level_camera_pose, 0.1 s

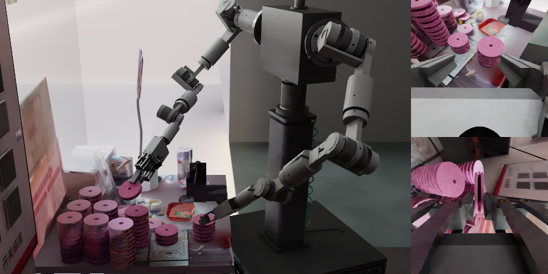R -265 781 1643, -45 46 -77, -24 -89 -39, 15. L 19 886 1551, -45 66 59, 79 0 61, 74. Camera 1020, 0 34 94, 100 0 0
R434695661455546423476411461015 L505721638455566559579500561074

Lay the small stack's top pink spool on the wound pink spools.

R434695659456545423477411461000 L506723639455566560580500561073
